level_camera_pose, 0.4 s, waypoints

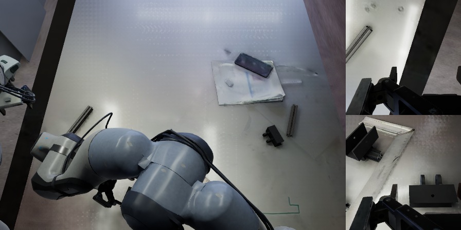R -151 1045 330, 72 66 -22, -32 3 -95, 87. L -546 932 589, 0 100 0, -96 0 -28, 88. Camera 1105, 0 85 52, 100 0 0
R462761333572566478468503405087 L364733397500600500404500472088

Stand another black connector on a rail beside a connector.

R459763331570566475466501406088
